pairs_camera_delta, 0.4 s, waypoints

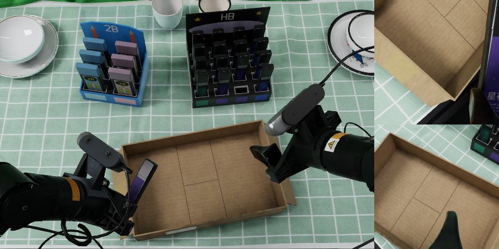R 139 23 671, -47 -10 88, 73 -61 32, 64. L -102 130 670, 46 23 86, 75 42 -52, 22. Camera 851, -1 -39 -92

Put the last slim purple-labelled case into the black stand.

R: position x=-34 y=+68 z=-49 rotation rx=+11.0 ry=-16.6 rz=-19.4 grip=+1 | L: position x=+20 y=+11 z=-26 rotation rx=+16.0 ry=+17.4 rz=+18.4 grip=-22
